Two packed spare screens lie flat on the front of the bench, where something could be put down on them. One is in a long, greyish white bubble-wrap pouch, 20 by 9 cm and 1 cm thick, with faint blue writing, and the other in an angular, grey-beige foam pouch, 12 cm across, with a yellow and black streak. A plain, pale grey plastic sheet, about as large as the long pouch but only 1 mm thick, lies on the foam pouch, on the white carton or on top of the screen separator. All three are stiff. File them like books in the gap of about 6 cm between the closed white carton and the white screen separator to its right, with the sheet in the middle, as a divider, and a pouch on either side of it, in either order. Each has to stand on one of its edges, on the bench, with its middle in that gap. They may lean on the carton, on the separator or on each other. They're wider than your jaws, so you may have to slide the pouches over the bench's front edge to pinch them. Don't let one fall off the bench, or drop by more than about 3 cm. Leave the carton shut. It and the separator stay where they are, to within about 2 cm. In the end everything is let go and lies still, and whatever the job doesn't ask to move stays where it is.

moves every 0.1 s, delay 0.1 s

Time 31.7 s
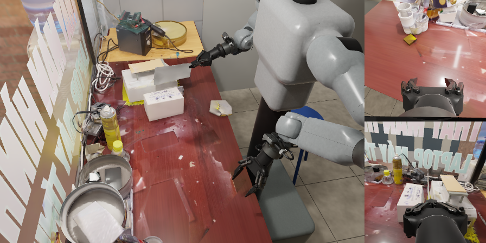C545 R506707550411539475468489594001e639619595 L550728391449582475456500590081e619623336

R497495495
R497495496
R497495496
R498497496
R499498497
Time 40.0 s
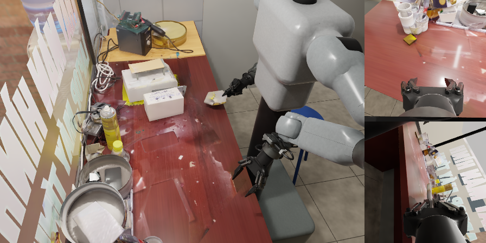C545 R552737533420515441470406516012e640641588 L550728391449582475456500590081e619623336

R480466516481516481490
R478469517482516482490
R477472517482516482490e482458524
R475477518482516482490e471461528
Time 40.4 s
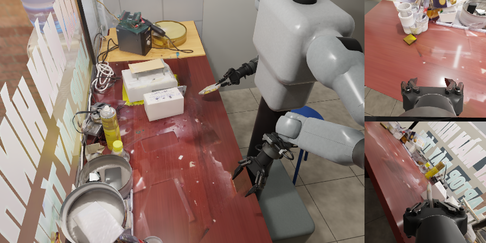C545 R543726541413526458454427550012e640625593 L550728391449582475456500590081e619623336

R476483514482515481490
R475486516482515481490
R474487516482515482490
R473489516482515482490
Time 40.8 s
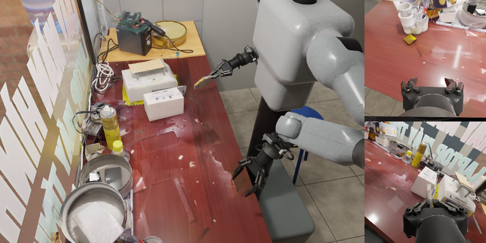C545 R532721550414541472454459579012e628610603 L550728391449582475456500590081e619623336

R473490515482514482490
R478491511487510486490e497478499
R483492507491507491490e518489491
R489492510496506497490
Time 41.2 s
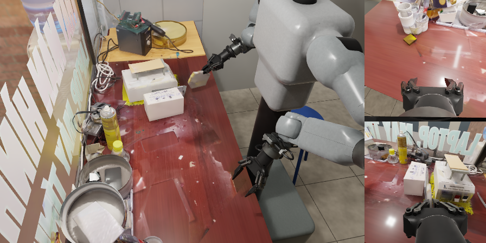C545 R523718557421557476465491593012e620599606 L550728391449582475456500590081e619623336

R494494504
R499498501
hold
hold
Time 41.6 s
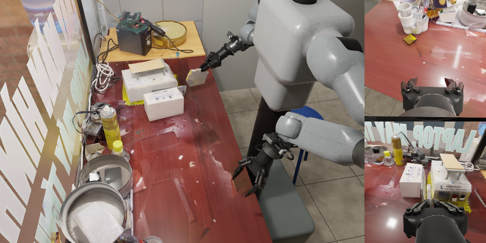C545 R521717557421557477467492594012e622600606 L550728391449582475456500590081e619623336

hold
R487500497
R475502493
R457501483e498538504
R445502479e490547506
R437497478498501503490
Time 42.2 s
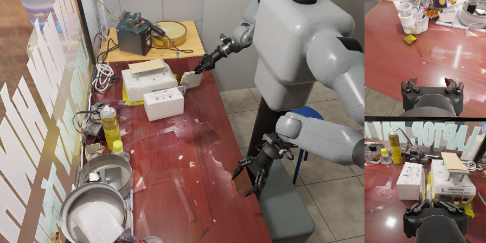C545 R511720555422559478467491594012e618607607 L550728391449582475456500590081e619623336

R437499477
R448504478
R458508483e458527505
R472515489e470524501
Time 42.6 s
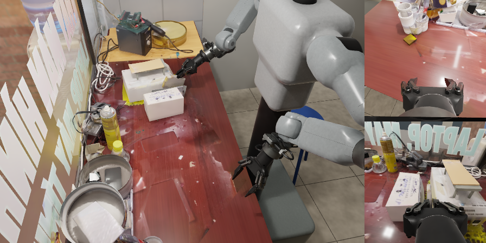C545 R488723547421558478468492594012e602622611 L550728391449582475456500590081e619623336

R477517494
R486516497
R491512498
R495506499500500501514
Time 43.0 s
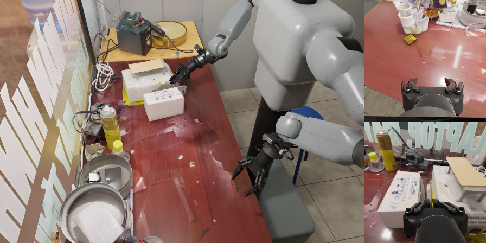C545 R482729545421557478468492594012e595629611 L550728391449582475456500590081e619623336

R498502500500501501507
hold
hold
hold
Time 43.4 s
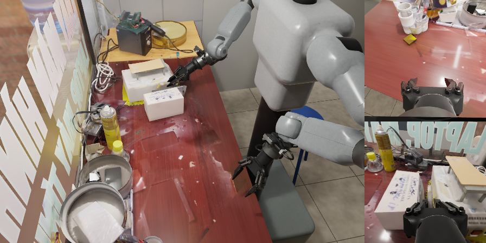C545 R481729546420556478468492595019e595630611 L550728391449582475456500590081e619623336

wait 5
R510493502
R519486505
R530483508500499498500
R537483511
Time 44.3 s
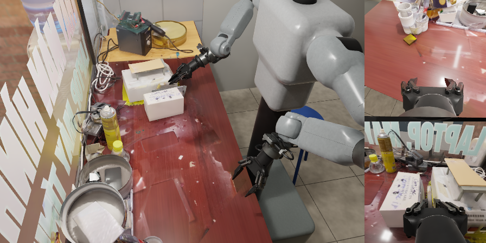C545 R486725546420556478468492595019e598625611 L550728391449582475456500590081e619623336

R547486515499500496526
R555490521497501494526
R556490525497501494518e571467475
R554490525498501494500e570469468
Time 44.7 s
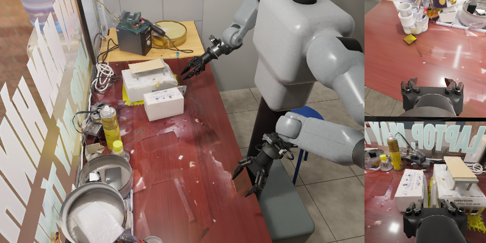C545 R507719551425560473465498594044e619611607 L550728391449582475456500590081e619623336

R540491523499503496500
R528493518500502497500
R514496508e523495484
R504499504e516504489
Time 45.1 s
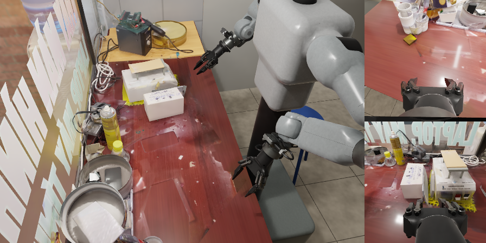C545 R520717557428564473466501594044e634603599 L550728391449582475456500590081e619623336

R497497503
hold
hold
hold
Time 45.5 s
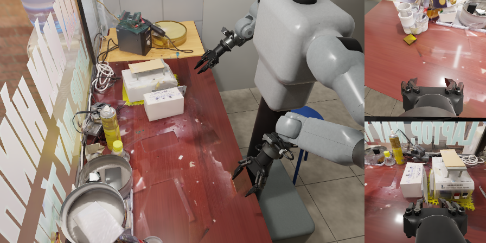C545 R519716557427563473466501594044e637604597 L550728391449582475456500590081e619623336

hold
hold
hold
hold
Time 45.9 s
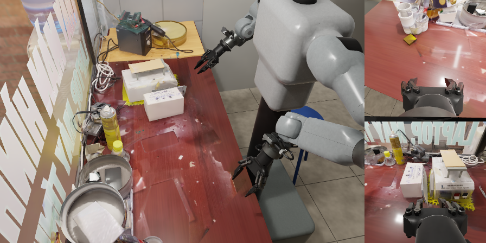C545 R519716557427563473466501594044e637604597 L550728391449582475456500590081e619623336

hold
hold
hold
hold
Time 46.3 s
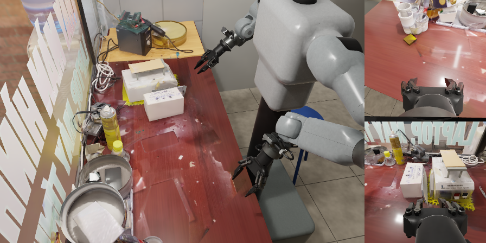C545 R519716557427563473466501594044e637604597 L550728391449582475456500590081e619623336

hold
hold
hold
hold
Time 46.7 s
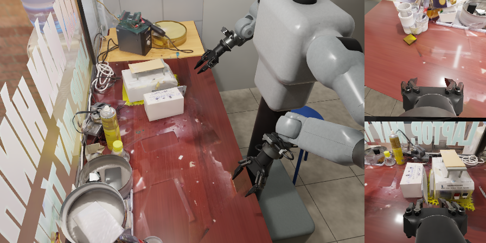C545 R519716557427563473466501594044e637604597 L550728391449582475456500590081e619623336

done
